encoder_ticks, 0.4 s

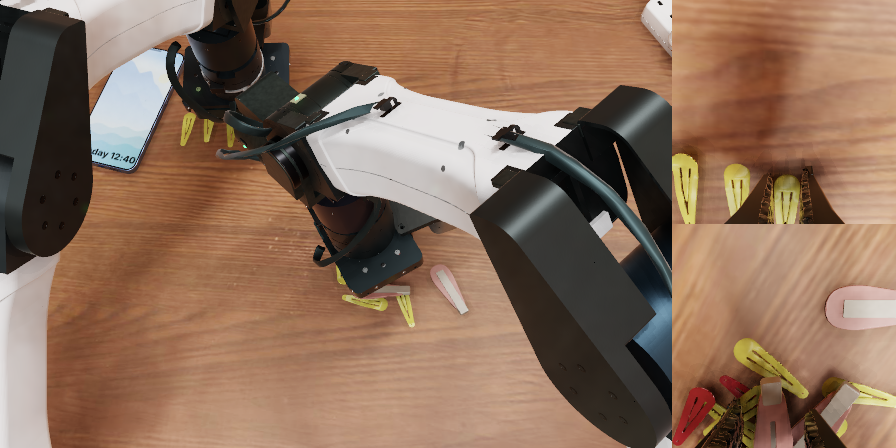R joints 45 121 84 -59 8 106, 283 -4 22, 6 -13 -99, -86 -50 1, 30. L joints -14 130 98 -49 -4 -19, 453 135 16, 16 2 -99, 7 -100 -1, 12. Camera -6 -24 699, 44 8 -90, 7 -100 -6
2555,3423,3002,1381,2134,3256,30,1887,3528,3159,1496,2000,1828,12

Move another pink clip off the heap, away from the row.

2554,3421,3001,1379,2132,3256,0,1887,3522,3159,1496,2001,1828,27
